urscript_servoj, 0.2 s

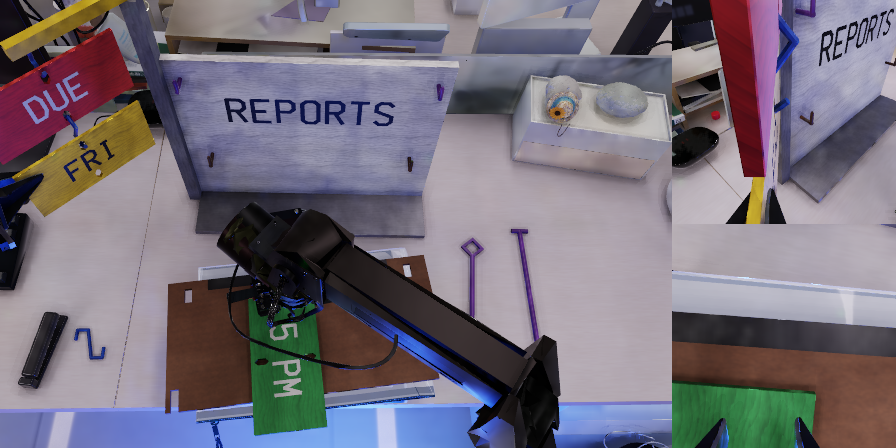R joints 47 117 114 -73 12 39, 323 2 157, 30 2 -95, 12 -99 2, 32. L joints 25 105 88 -21 71 37, 472 334 261, 61 -76 -21, -78 -62 1, 5. Camera 6 -6 899, 49 -7 -87, -10 -99 3
servoj([0.8156, 2.0412, 1.9947, -1.2815, 0.2131, 0.6813]) # right
rq_move(163) # right
servoj([0.4287, 1.8335, 1.5403, -0.3579, 1.2445, 0.6543]) # left
rq_move(241) # left

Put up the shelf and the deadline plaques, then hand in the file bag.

servoj([0.7917, 1.6875, 1.5657, -0.9776, 0.1285, 0.2383]) # right
rq_move(174) # right
servoj([0.4286, 1.8339, 1.5295, -0.3454, 1.2435, 0.6539]) # left
rq_move(255) # left
